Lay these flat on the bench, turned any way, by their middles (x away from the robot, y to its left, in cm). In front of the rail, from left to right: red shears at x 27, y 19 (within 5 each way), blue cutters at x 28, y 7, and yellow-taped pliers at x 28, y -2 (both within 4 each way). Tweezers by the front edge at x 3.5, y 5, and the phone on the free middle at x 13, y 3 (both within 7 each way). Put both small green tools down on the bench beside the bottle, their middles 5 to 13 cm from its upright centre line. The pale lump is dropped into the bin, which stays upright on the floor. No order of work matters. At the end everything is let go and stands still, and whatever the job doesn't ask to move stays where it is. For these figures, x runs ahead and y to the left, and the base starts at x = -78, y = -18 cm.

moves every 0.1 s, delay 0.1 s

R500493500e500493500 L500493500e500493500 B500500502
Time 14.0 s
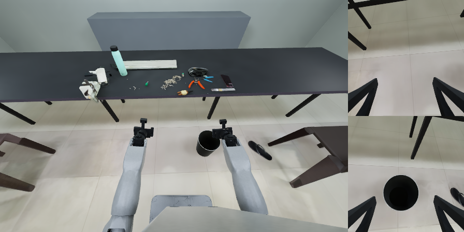C552 R588686362510564576599485500089e578649213 L445682364493562578599513499089e451649213 E500553

R496485501e498486501 L498483501e500486501
R496479501e498480501 L498476501e499480501
R497477501e498478501 L499475501e499478501
R498477500e499478501 L499474501e500477501
R498478500e499477500 L499475501e500477501
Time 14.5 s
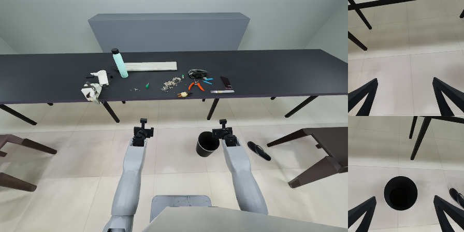C553 R590685362510564576599485500089e580650212 L447682363493562578599513499089e454650212 E500553

R499478500e500477500 L499474501e500477501
R499477501e500477501 L499474501e499477501
R499477500e499478500 L499475501e499478501
R499477500e499478500 L499475502e500478501
R499478500e499478500 L499474502e500478501
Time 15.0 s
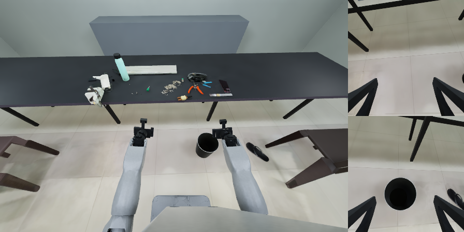C553 R587681360511564576599485498089e573646210 L444678364494562578599513497089e447646213 E500553

R499478500e500477500 L499475501e500477501
R498478500e500477500 L499475501e499477500
R499477500e499477500 L499475501e499477500
R499477500e499478500 L499475501e500477500
R499478500e500478500 L499475500e500478500
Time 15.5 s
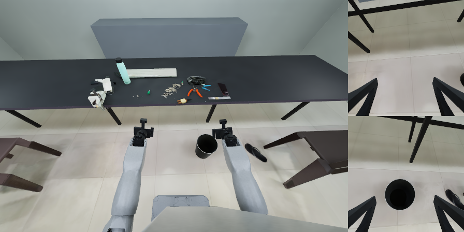C553 R584687358510564576599485500089e574652208 L441684359493562578599513499089e447652208 E500553

R499478500e500478500 L499475501e500478500
R499478500e499477500 L499475501e500477501
R499477500e499477501 L499474501e500477501
R498477501e500477501 L499475501e499477500
R498477501e500478501 L499475501e499478501
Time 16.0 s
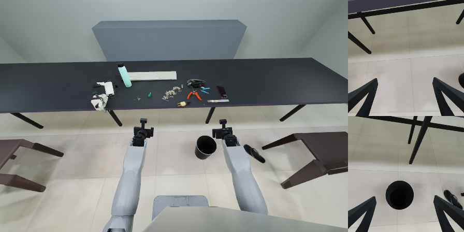C553 R592683356510564576599485500089e581647206 L449679358493562578599513498089e455647207 E500553

R499477500e499478500 L499475501e500478501
R499478500e499478500 L499475501e500477500
R499478500e499477500 L499475501e499477501
R499477500e500477500 L498475501e499477500
R499477500e500477500 L499475501e500477501
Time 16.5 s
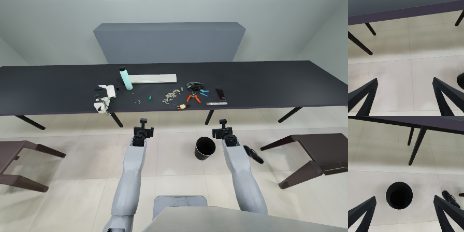C553 R589684359510564576599485501089e579649209 L446681360492562578599513499089e453649209 E500553

R499478500e500478500 L499475501e500477501
R499478500e499478500 L499475501e500478500
R499477500e499478500 L499475501e499478500
R499477500e499477500 L499475501e500477500
R498478500e500477500 L499475501e500477500
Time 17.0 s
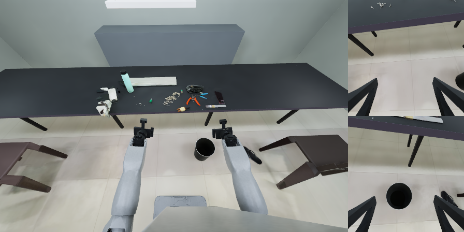C553 R588684360510564576599485500089e577648210 L445680361493562578599513499089e451648210 E500553

R498478500e500477500 L499475501e500477500
R499477500e500478500 L499475501e499478500
R499477500e499478500 L499475501e499478500
R499478500e499478500 L499476500e500477500
R499478500e499477501 L499475500e500477500
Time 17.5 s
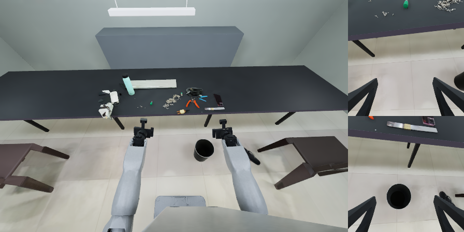C553 R585689359510564576599485501089e575653209 L442685360492562578599513499089e449653209 E500553

R499477500e500477501 L499475501e500477500
R499477501e500477501 L499475501e500477501
R499477501e499478501 L500476501e500478500
R499477500e499478500 L500476500e500478500
R498478500e499478500 L499476500e499477500
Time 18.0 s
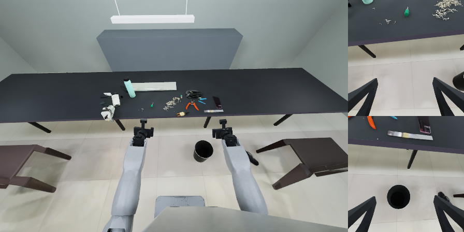C553 R589687359510564576599485501089e579651209 L446683360492562578599513499089e453651209 E500553

R498478500e500477500 L499475501e500477500
R499477500e500477500 L499475501e500477501
R499477500e500477500 L500476501e500477500
R499478500e499478500 L499476500e499478500
R499478500e499478500 L499476500e500478500
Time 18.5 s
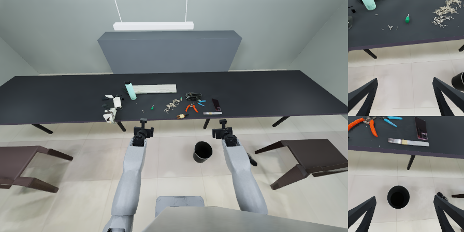C553 R590688363510564576599485501089e580653213 L447685364492562578599513499089e453653213 E500553

R499478500e499478500 L499476501e500478501
R499477500e500477500 L500475501e500477501
R498480500e500480500 L499478501e500480501
R499487500e500487500 L499486500e500487500
R499495500e499493500 L500493500e500493500
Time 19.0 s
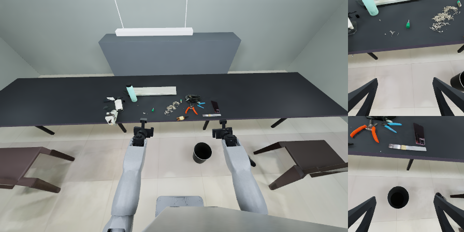C553 R586688361510564576599485501089e576653211 L444683362492562578599513499089e450653210 E500553

Re499494500 L500497500e500494500
Re499495500 L499497501e500495501
R499497500e499496500 L499497501e500496501
L500497500
hold
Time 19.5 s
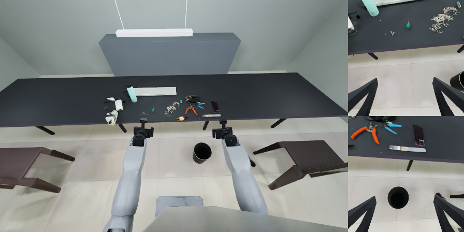C554 R591691354511564576599485499089e580655203 L448687356494562578599513498089e452656205 E500553

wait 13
L500498501
hold
hold
hold
hold
hold
hold
hold
hold
hold
R507501491498498500463 L499500495
R513503481496496500463 L499500491
R525506465494493499477 L499501487
R537507455492491498500 L498503482
R544510447490490497500 L498504478
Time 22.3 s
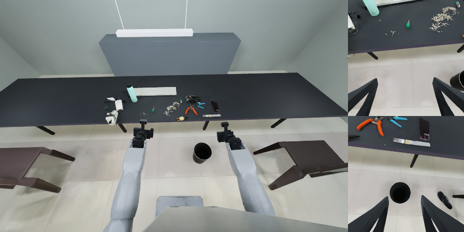C554 R596694343502570571599487510050e589653195 L448687353494562578599513498089e452655201 E500553

R544510445490489497500 L498504475
R542510444490489497500 L498506472
R542510443490488497500 L497506469
R542509442490488496500 L497507467
R542509442490488496500 L497507466
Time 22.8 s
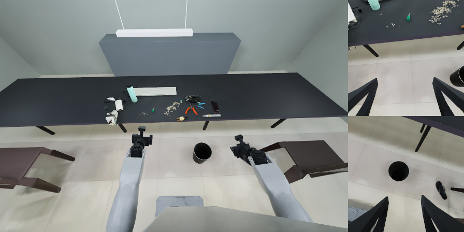C554 R615699316492581558594487532050e615640177 L447690339493562578599514498089e452654188 E500553

R541509442490488496500 L497506466
R540510443490489496500 L497506466
R538510444490489496500 L498506466
R538510443490488496500 L498506466
R539510443490488496500 L497506466
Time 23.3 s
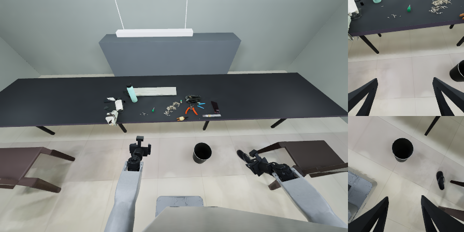C554 R633704289485590542585490552050e636621163 L445693323494562578599514498089e451650173 E500553

R541511442490489495500 L497506466
R540511441490489494500 L498506466
R538511441489489494500 L499506466
R539511441489489494500 L498506468
R540510443490489494500e501480482 L498506470
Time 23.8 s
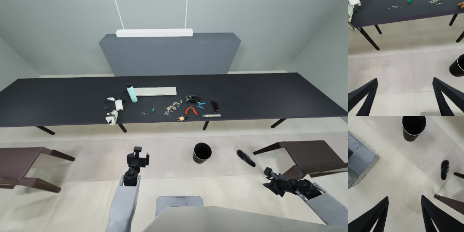C554 R651710261487596524572493569050e646603155 L444696308493562578599514497089e451644159 E500553

R539509444491489494500e493488479 L498505473
R535511445493492495500 L499503475
R531512442491491496500 L499503478
R534511443491491495500e473511475 L499502481
R529508455495494495500e471515478 L499502484
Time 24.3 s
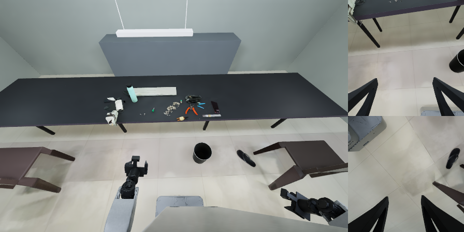C554 R671714234495600505556498583050e644598147 L443699297493562578599514497089e451638149 E500553

R520508464496496497500 L500501487
R515506473497497498500 L500501489
R515502481497496497500e486509493 L500500490
R509499491e487509495 L500499494
R499501498 L500498498
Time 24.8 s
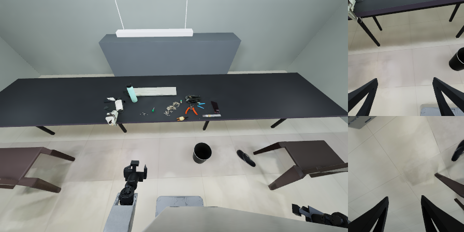C554 R681717221501600499551500586050e636602141 L442700291493562578599514497089e451636145 E500553

R495500502 L500498500
R499498504 L500498500
R499498503 L500497500
R500498502 L500497500
R500498501 L500498501
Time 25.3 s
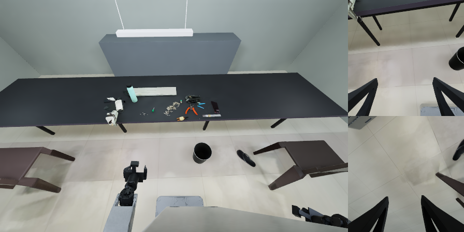C554 R679718220500600499551500586050e634604141 L442700291493562578599514497089e451635145 E500553

R500498500
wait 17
L500498500 B505501503
B510501506
B515502508
B518502510
B519502510
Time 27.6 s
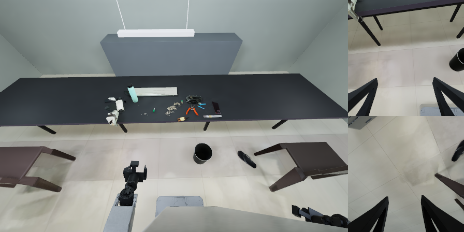C554 R679718222500600500551500586050e634604142 L442700292493562578599514498089e451635145 E500553

B519503510
B519503510
B519503510
B519503510
B519503510
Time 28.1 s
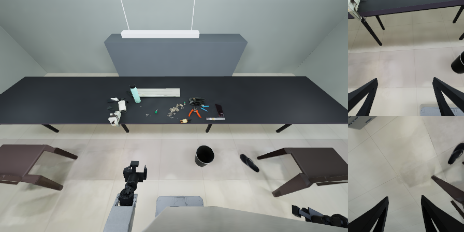C553 R681714232500600500549500587050e638601151 L443696297491562578599514500089e455632150 E500553

B519503510
B519503510
B519503510
B519503510
B520503511
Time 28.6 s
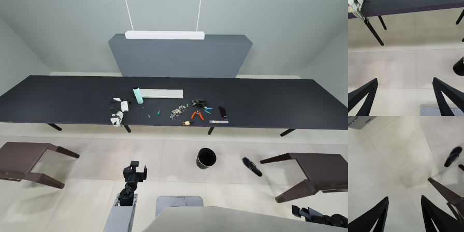C553 R681714229500600500549500587050e637600149 L442696295492562578599514500089e455632149 E500553

B520503510
B520503510
B519503510
B519503510
B519503510
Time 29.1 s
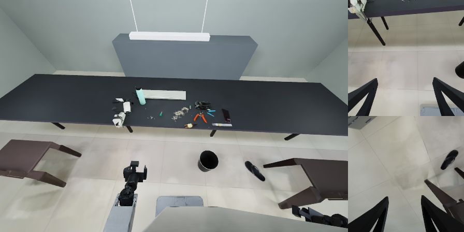C552 R674716227500600500551500586050e630602147 L437698297493562578599514498089e447633150 E500553

B519503510
B519503510
B519503510
B519503511
B520503511
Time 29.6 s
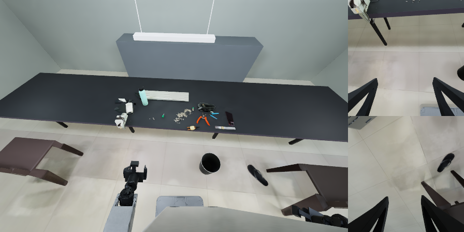C553 R683716226500600500550500587050e639602145 L445698293492562578599514499089e456634146 E500553

B520503511
B520503510
B519503510
B519503510
B519503510
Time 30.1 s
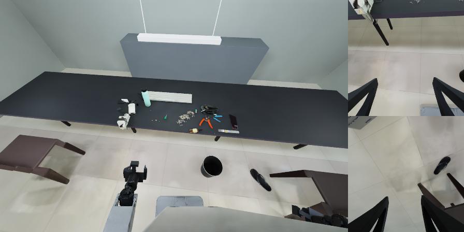C552 R680714237500600500548500588050e638600156 L441695300491562578599514501089e455631153 E500553

B519503510
B520503510
B520503510
B520503510
B519503510
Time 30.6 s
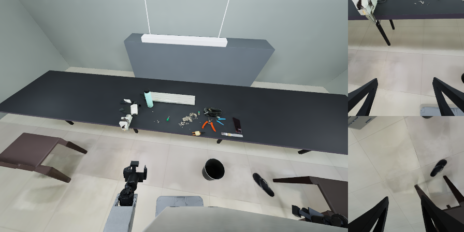C553 R678715231500600500550500587050e634601151 L440697299492562578599514499089e452632152 E500553

B519503510
B519502510
B519502510
B520502510
B520503510
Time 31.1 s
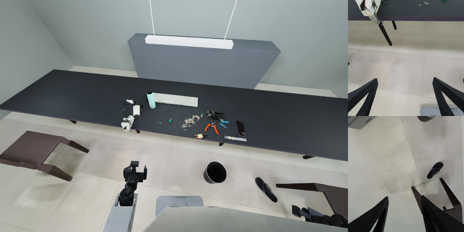C553 R677719230500600500550500587050e633605150 L439701298492562578599514499089e450637151 E500553

B520503510
B519503510
B519503510
B519503510
B519503511
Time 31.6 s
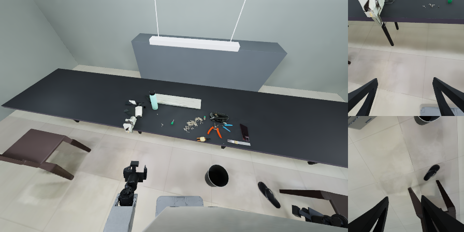C553 R678712231500600500550500587050e634598151 L440693299492562578599514499089e451629153 E500553

B520503511
B520503510
B520503510
B520503510
B519503510
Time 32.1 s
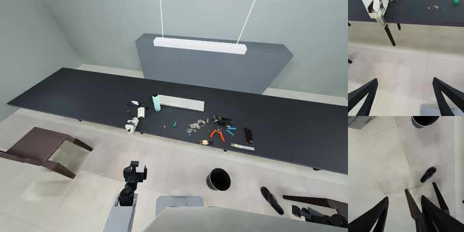C553 R678719233500600500549500587050e635605152 L440701299492562578599514500089e452636152 E500553

B519503510
B519502510
B519502510
B520502510
B520503510
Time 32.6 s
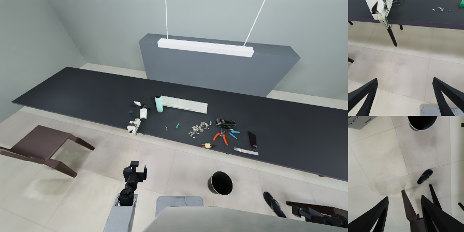C553 R678714229500600500550500587050e634600148 L440696295492562578599514500089e452631149 E500553

B520503510
B520503510
B519503510
B519503510
B519503510
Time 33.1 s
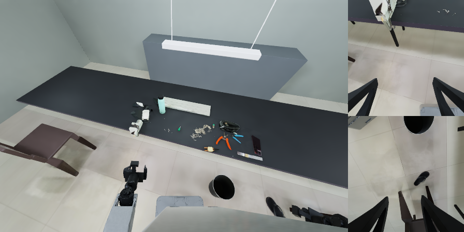C553 R680713229500600500550500587050e637599149 L442695296492562578599514500089e454630149 E500553

B520503510
B520502511
B520502511
B520502510
B519503510
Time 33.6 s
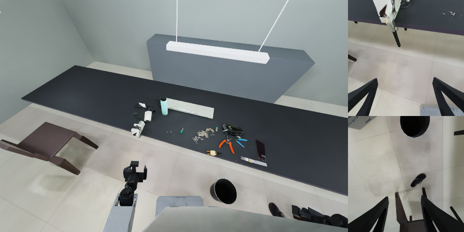C553 R678712229500600500549500587050e635598148 L440694294491562578599514500089e453630147 E500553

B519503510
B519503510
B520503510
B520503510
B520503510
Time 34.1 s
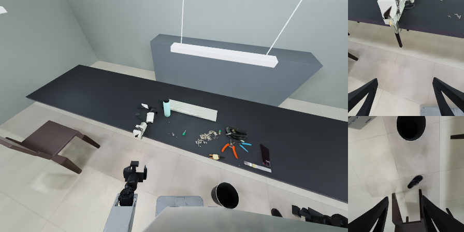C553 R680715226500600500550500587050e636601145 L442697293492562578599514499089e454632146 E500553

B520502510
B520502511
B520502510
B520503510
B519503510
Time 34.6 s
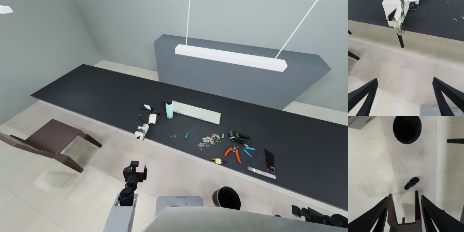C553 R679710226500600500550500587050e635597145 L441692293492562578599514499089e453628147 E500553

B519503510
B519503510
B520502510
B520502510
B520502510
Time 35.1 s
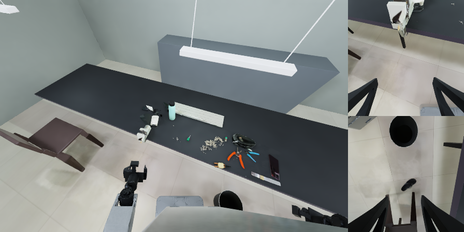C552 R676708227500600500550500587050e632595146 L438690295492562578599514499089e449626148 E500553

B520503511
B520503510
B520503510
B520502510
B519502510
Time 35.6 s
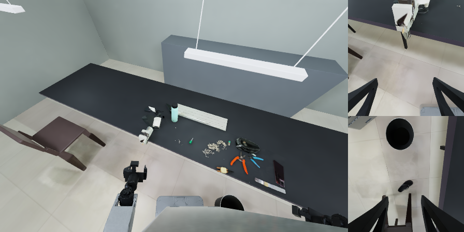C554 R681717229500600500550500587050e638603148 L443699296492562578599514499089e455635149 E500553

B519502510
B519503510
B520503510
B520503510
B520502510
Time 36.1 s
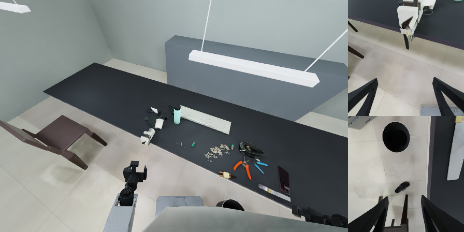C553 R679714229500600500550500587050e635601149 L441696296492562578599514499089e452632150 E500553

B520502510
B520502510
B520503511
B520503511
B520503510
